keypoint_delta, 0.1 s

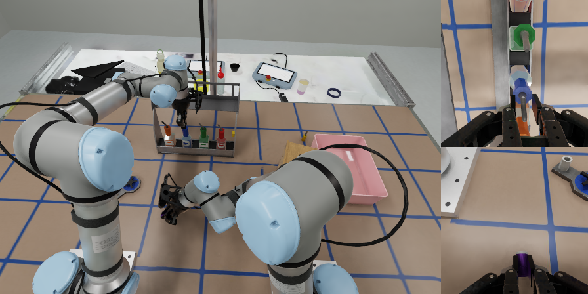R -210 900 375, -58 82 -2, -4 0 100, 16. L -155 762 742, 0 100 0, -6 0 -100, 26. Camera 949, 1 78 63, 100 -1 0

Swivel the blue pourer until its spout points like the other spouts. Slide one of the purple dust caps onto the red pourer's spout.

R500500500499500516500500485 L501488500500499504500499495
